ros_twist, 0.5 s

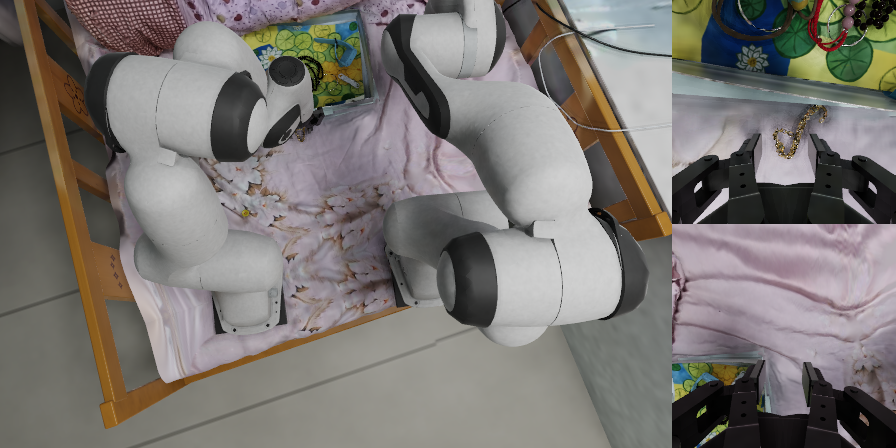R 340 -249 274, 0 0 -100, -100 4 0, 34. L 338 42 32, 0 1 -100, 16 -99 -1, 42. Camera -102 9 1214, 15 -2 -99, -14 -99 0

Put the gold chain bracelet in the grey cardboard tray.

right_twist: {linear: {x: 0.000, y: 0.000, z: 0.000}, angular: {x: 0.00, y: 0.00, z: 0.00}}
right_gripper: {position: 0.034}
left_twist: {linear: {x: -0.001, y: -0.001, z: -0.001}, angular: {x: 0.00, y: 0.00, z: 0.00}}
left_gripper: {position: 0.042}
